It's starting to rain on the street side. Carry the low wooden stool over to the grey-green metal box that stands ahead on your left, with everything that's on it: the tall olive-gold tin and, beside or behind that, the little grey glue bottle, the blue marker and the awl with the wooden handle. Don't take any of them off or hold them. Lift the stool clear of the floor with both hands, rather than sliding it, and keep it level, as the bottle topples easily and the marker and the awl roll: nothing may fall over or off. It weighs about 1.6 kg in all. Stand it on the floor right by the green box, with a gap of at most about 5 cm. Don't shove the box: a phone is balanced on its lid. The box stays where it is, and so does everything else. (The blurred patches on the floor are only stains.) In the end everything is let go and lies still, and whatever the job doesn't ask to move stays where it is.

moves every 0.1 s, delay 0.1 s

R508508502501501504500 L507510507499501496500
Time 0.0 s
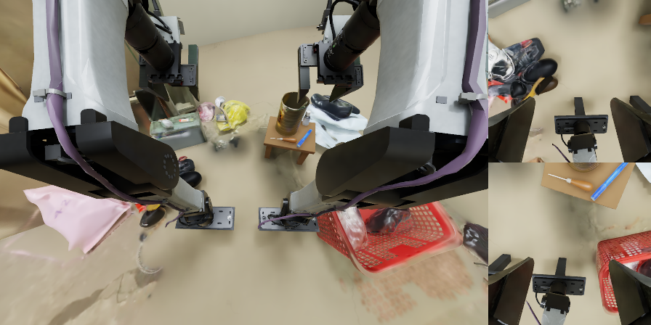C560 R547565339498589545600501502087 L452564344505588546600497494087

R516516504501502507500 L513520514499502491500
R523524506502502510500 L520529521498502487495
R524523509505501511500 L526531526499503484495
R522521512507499512500 L530530529501503482500
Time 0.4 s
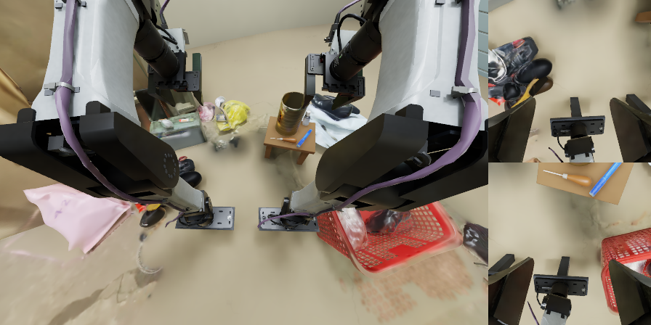C560 R553572339494590542600508496087 L454571346510590543599491494084

R512511511508498509500 L525519522502503486500
R512512513508497509493 L526518522502503486500
R513517514507498511493 L529519524502503485500
R520524513506499513495 L533527526501503483500
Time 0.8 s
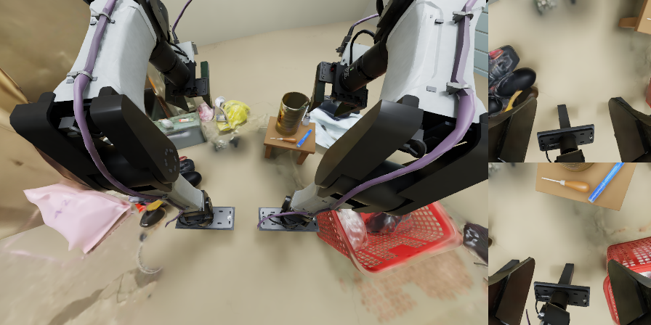C560 R559577340487588547598517495083 L459579352521588542598480493083

R515518511504499510500 L526521520500502486500
R513519513505498510500 L527519521501502485493
R513519513506498511500 L529519522502503485493
R519525512506500513500 L534526524500503483495
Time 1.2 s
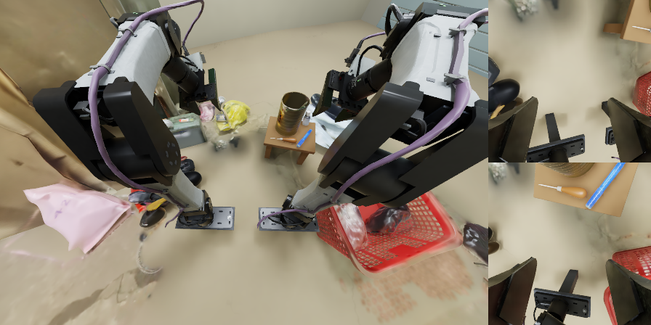C560 R565585343479584550596528493080 L466588359532585541594468492077

R514520510504500510500 L528520518500503486500
R512520511505499510494 L528519519500503485500
R512520512506499511494 L530518520501503484500
R518526513506500514500 L535524522500503483500
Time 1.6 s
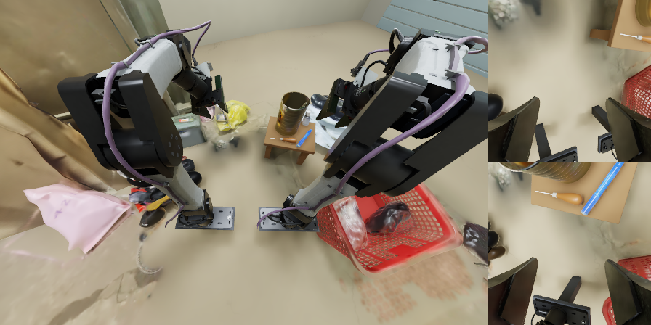C560 R571591345474582551593535491077 L472596364541583539591459491076

R513522509504500511500 L529520516499503486500
R511522510504500511500 L529519516500503485494
R510520511506500512500 L531517518501503484494
R516526512506501514500 L536524520500503483500
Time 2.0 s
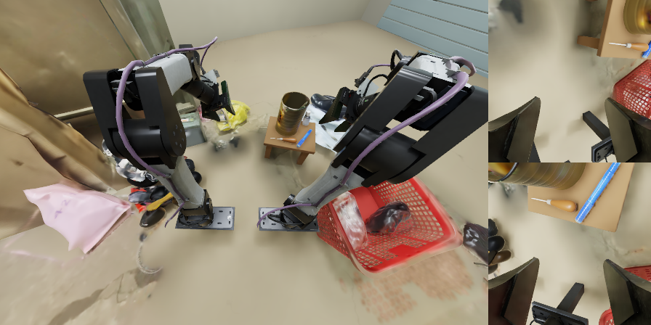C560 R577600347467577554589545489075 L479605369551577538585449490071

R512521509504501512500 L530518515499503486500
R510521509505500512494 L530518515499503485500
R509519512506500513494 L531516517500503484500
R514525513506501515500 L536523518499504482500
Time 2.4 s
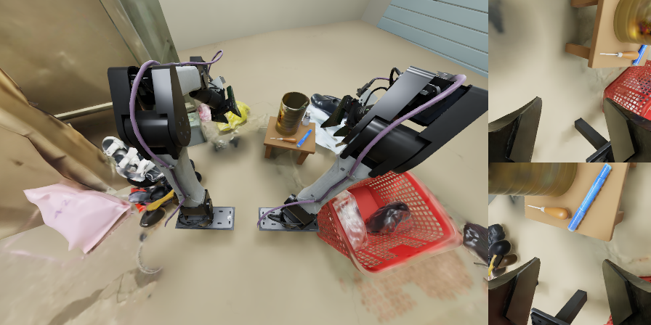C560 R581608349462574556584553488071 L485612374558573536580441490071

R511519510505501512500 L531519511498504486500
R512516512507502511500 L531518511499504485493
R512513515508502511500 L533516513500503484493
R515520517508503514500 L537521517499504482500
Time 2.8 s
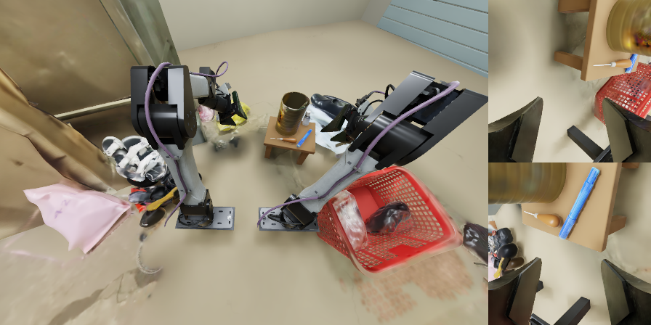C560 R585617352455568558577563487069 L493620379567566535572432489065

R511516513506502512500 L530518510498504485500
R509516512506503513493 L531517510498504485500
R509514514507503514493 L533513513500504484500
R512519517507504516500 L538518515500504482500
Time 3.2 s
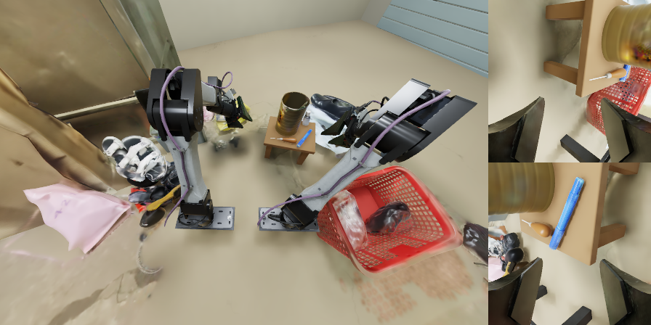C560 R589625355451562560571569486065 L500628383573560532566425490065

R508515512505503514500 L531514510499504485500
R504514510505503514500 L529509510500504485494
R503508510505504513500 L527503512501504486494
R504508512506504513500 L528504512501504486500
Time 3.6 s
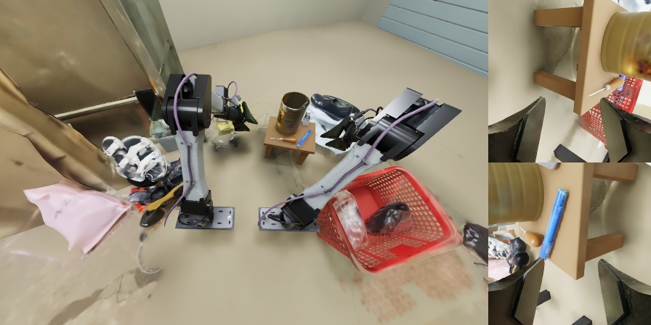C560 R591633358446555564563577487063 L508636386580551530556418491060

R504509510504504513500 L527506510500505487500
R503508508504504512500 L524502508501504488500
R502503506503503510500 L518497508502504490500
R501501505503503510500 L516495507502504491500
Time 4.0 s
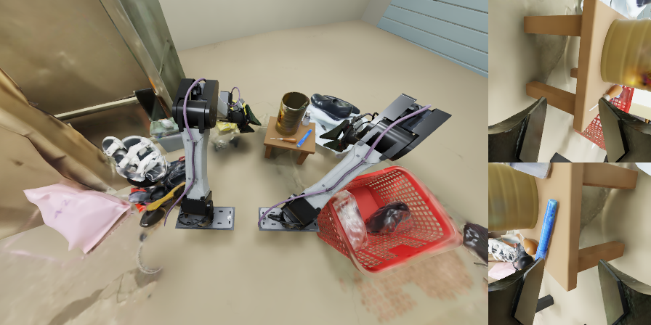C560 R592638360444551566558581487063 L513641388584546529550414492060

R502500505503503509500 L515495506501504492500
R501501505503503509500 L515497505501504492500
R501502504502503510500 L516499503500504492500
R501502504502503510500 L515500502500504492500
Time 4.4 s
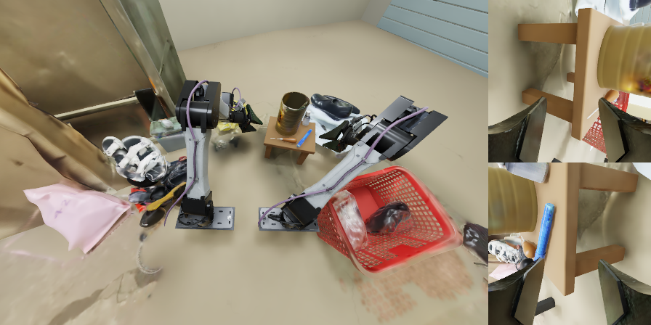C560 R593639361443549566556582488063 L515641390586543529547412491060

R501502504502503509500 L514499502500504493500
R500500502502502508500 L512497501501504494500
R500498502502502508500 L510495501501504495500
R500497501502502507500 L509494500501504495500
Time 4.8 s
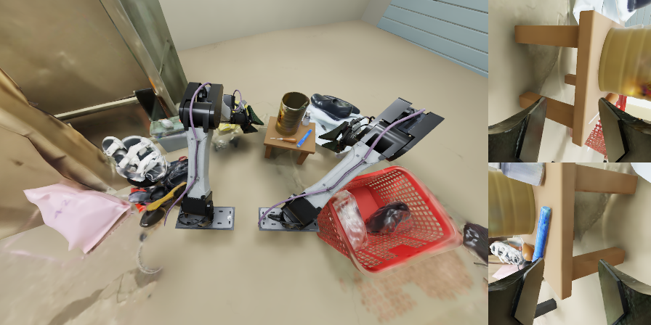C560 R593640362443547567554583488063 L517643390587540529544411491060

R500497501502502507500 L508495500501504496500
R499497500501502507500 L508496499500505496500
R499497500501502507500 L508496499500505496500
R499497500501502506500 L506497498500504497500
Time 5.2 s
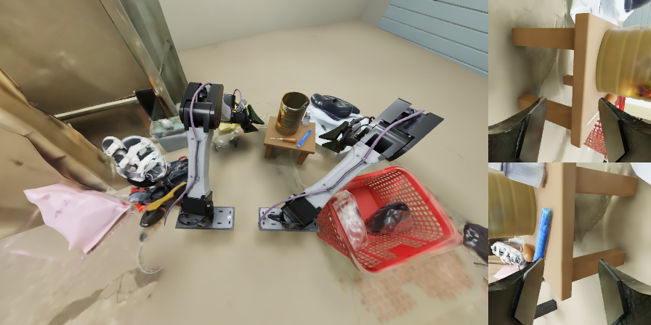C560 R593640362442545568552584489063 L518642391588538528543410489060

R498497499500501505500 L504499496499502498500
R498497499500500504500 L502500497
R498498499
R497499498
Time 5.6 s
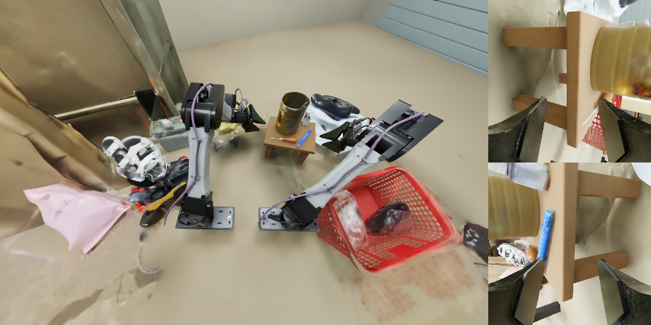C560 R594640363442542570549586489063 L519641390589537526541409489060

R497500497 L499502500
R498501498 L499502500
R499501499 L499502500
hold
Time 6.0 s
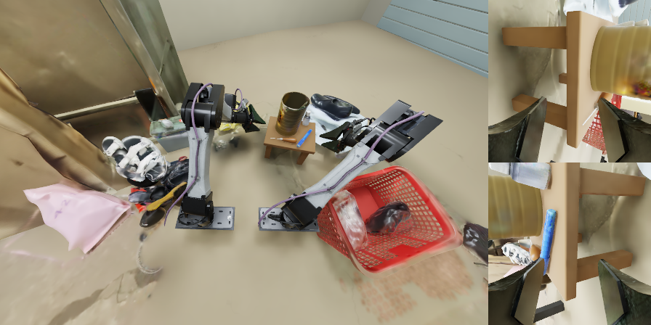C560 R593639362441542569548587488063 L519641390589537526540409489060

hold
hold
hold
hold
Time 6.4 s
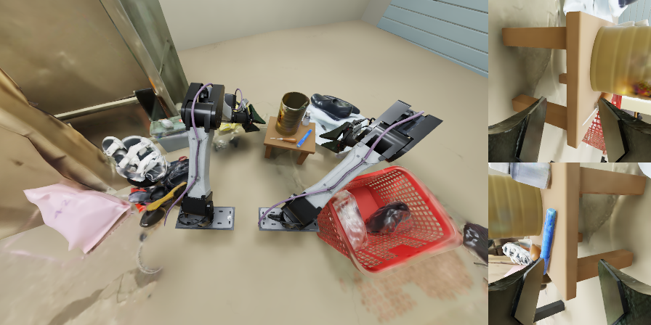C560 R593639362441542569548587488063 L519641390589537526540409489060

hold
hold
R493504502501500502492 L510505498499500498494
R486507504501501504492 L518508497499500496494
R481509505502501505495 L524510495499501495500
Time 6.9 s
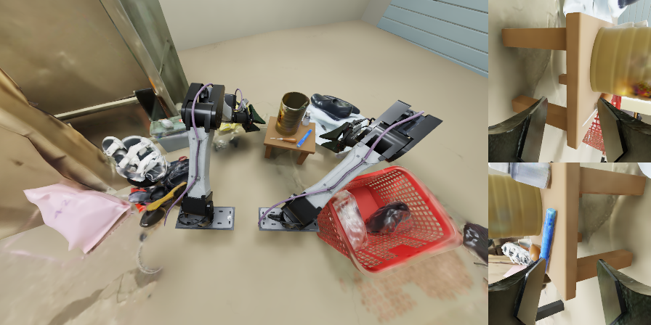C560 R592640362440541569547588489055 L521642390590535526539409489054

R483508505502501505500 L522507495499501495500
R486502510504500503486 L518502498500500496485
R487499513505500501486 L513498501501499496485
R486500511504500501491 L511498502501499497491
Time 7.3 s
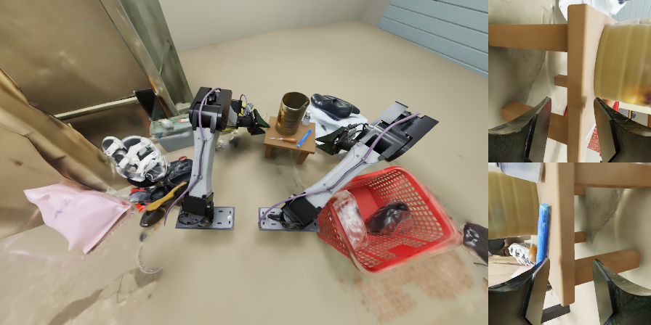C560 R588643362439538570542590487045 L527645388591533524536407491045

R486499510503499501500 L511500500
R490496511504499500500 L510502499500499498500
R490495511505500500500 L510502500
R489496510504500501500 L510503500
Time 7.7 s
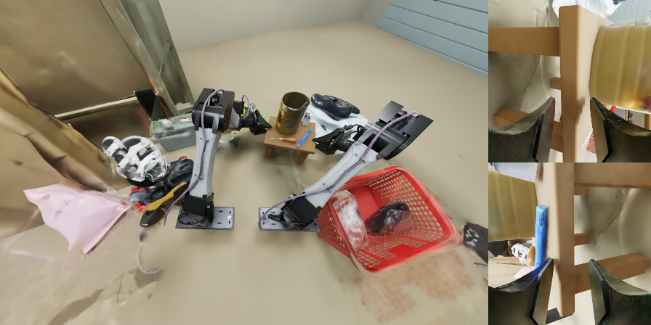C560 R585645363438536570539591488041 L530645388592530524533406490040

R490496509503500500500 L507502501500499499500
R493494509503499498500 L505501502
R494494508503499497500 L502501503
R495494507503498496500 L501500504
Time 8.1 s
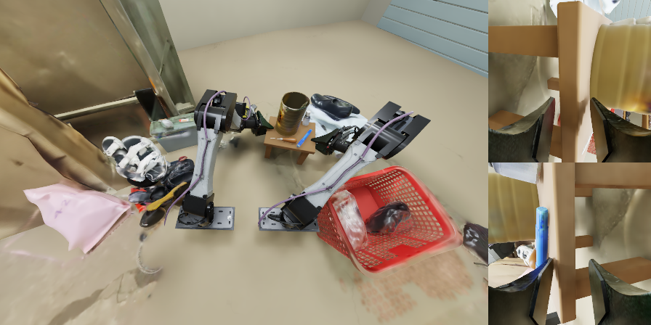C560 R584645364438533571536593488041 L532646387593529523532406491040

R495494506503499496500 L501499504
R496494506503498496500 L501499504
R496494505502499496500 L500499503
R499494505502499496500 L500500503
